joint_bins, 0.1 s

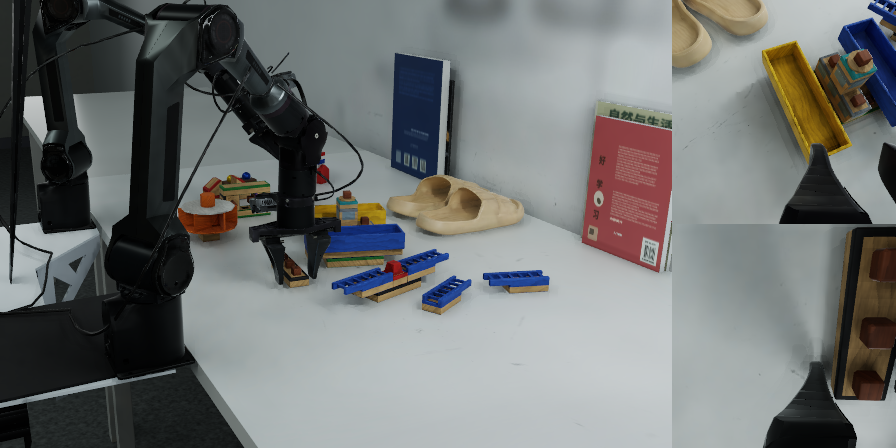R joints 27 101 -54 4 48 -61, 257 -161 19, 0 0 -100, 100 -8 0, 48. L joints -32 88 -61 -19 25 20, 340 51 157, 48 -47 -74, -65 -76 5, 38. Camera -200 -1169 451, 44 84 -30, 89 -46 1

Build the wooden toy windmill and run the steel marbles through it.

128 128 128 128 128 128 114 128 128 128 128 128 128 97
